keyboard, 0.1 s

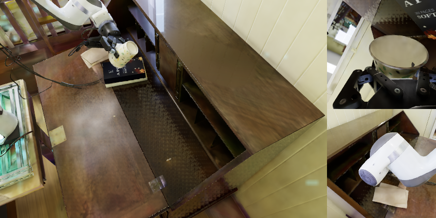R -162 631 682, 52 20 -83, 67 50 54, 75. Camera 778, 0 84 55, 100 0 0

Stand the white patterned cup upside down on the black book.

> d1 f4 s1 i4 e2 l6 x1
